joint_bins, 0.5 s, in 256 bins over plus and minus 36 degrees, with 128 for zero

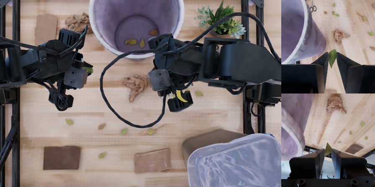R joints -9 94 101 -66 -7 -28, 43 -65 273, -5 53 -85, -94 -31 -14, 14. L joints 10 85 91 -65 0 28, 62 108 270, 9 -51 -85, -94 25 -25, 15. Camera -12 -25 856, 2 -1 -100, -1 -100 1

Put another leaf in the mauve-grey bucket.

92 131 165 116 140 159 0 157 161 183 138 131 125 0
